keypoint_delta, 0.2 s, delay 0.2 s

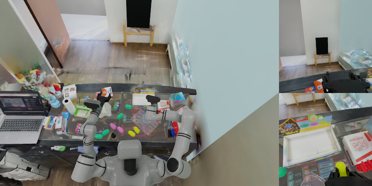R 134 1108 599, 12 87 48, 97 0 -25, 22. L -233 987 671, 16 25 95, 98 2 -17, 62. Camera 1156, 2 82 57, 100 -3 0

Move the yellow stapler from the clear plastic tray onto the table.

R508514501498500496480500508
